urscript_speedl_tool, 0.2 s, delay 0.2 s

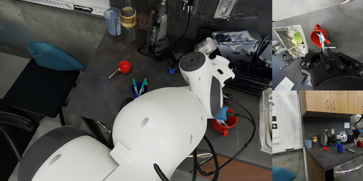R 305 703 348, 48 87 7, -82 42 39, 26. Camera 836, -2 86 50, 100 2 0

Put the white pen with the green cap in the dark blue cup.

speedl(in_tool([0.002, 0.001, 0.001, 0.00, 0.00, 0.00]), a=5)
rq_move(181)
